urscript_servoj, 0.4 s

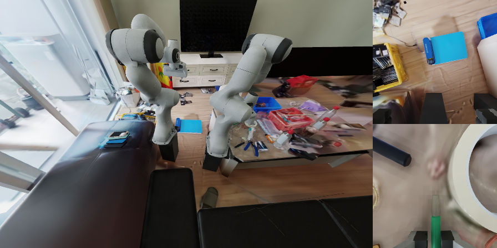R joints -35 22 2 -162 14 184 47, 274 -413 12, 0 1 -100, -75 -66 0, 12. L joints 0 -38 -1 -159 -1 119 45, 325 215 307, -3 -1 -100, 1 -100 0, 78. Camera -597 -104 760, 68 16 -72, 24 -97 0
servoj([-0.6060, 0.3822, 0.0408, -2.8249, 0.2509, 3.2037, 0.8135]) # right
rq_move(216) # right
servoj([0.0075, -0.6570, -0.0123, -2.7719, -0.0152, 2.0800, 0.7854]) # left
rq_move(1) # left

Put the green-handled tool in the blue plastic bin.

servoj([-0.5819, 0.3420, 0.0176, -2.8321, 0.2465, 3.1702, 0.8203]) # right
rq_move(255) # right
rq_move(0) # left
